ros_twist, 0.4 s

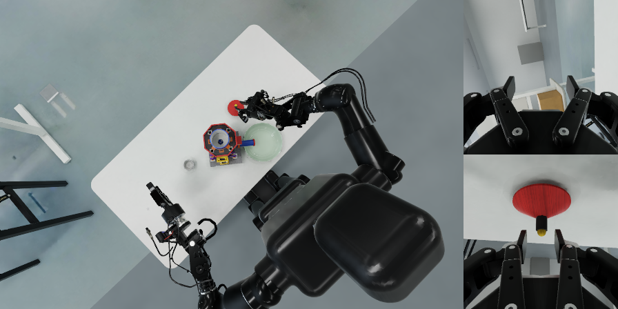R 504 -174 71, 69 18 -70, -26 97 0, 36. L 467 333 261, 98 -4 -18, -17 15 -97, 70. Camera 274 85 1173, 8 -6 -99, -69 -73 -1

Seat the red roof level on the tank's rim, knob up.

right_twist: {linear: {x: 0.000, y: -0.001, z: 0.000}, angular: {x: 0.00, y: 0.00, z: 0.00}}
right_gripper: {position: 0.037}
left_twist: {linear: {x: 0.014, y: 0.052, z: 0.102}, angular: {x: -0.65, y: 0.00, z: 0.20}}
left_gripper: {position: 0.071}
